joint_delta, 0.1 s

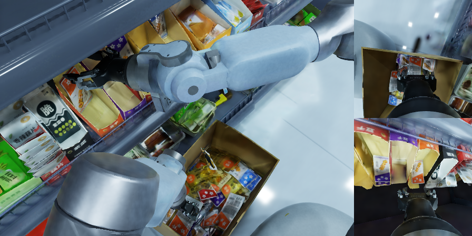R joints 2 80 -48 76 -102 10 -44, 720 145 681, 88 33 -35, -32 94 7, 74. L joints -17 -74 116 -71 98 -25 -17, 369 126 281, -15 -10 -98, 94 29 -17, 72. Camera 228 291 1179, 38 -37 -85, -69 -72 0

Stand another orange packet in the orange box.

R474445496627500503439501 L501498500503501501502501
